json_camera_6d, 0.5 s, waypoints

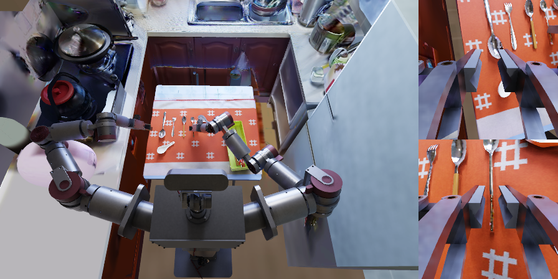R -92 -62 1404, -32 -2 95, 95 7 32, 17. L -335 -60 1253, 22 9 97, 97 7 -23, 21. Camera 1222, 1 -49 -87
{"right": {"position": [-0.092, -0.062, 1.404], "rotation": [0.076, -0.997, 0.004, 0.946, 0.073, 0.316], "gripper": 0.017}, "left": {"position": [-0.335, -0.060, 1.253], "rotation": [0.089, -0.994, 0.069, 0.971, 0.071, -0.229], "gripper": 0.021}}

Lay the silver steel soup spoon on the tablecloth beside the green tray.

{"right": {"position": [-0.090, -0.080, 1.373], "rotation": [0.076, -0.997, 0.003, 0.946, 0.073, 0.316], "gripper": 0.018}, "left": {"position": [-0.335, -0.060, 1.252], "rotation": [0.088, -0.994, 0.069, 0.971, 0.070, -0.229], "gripper": 0.022}}
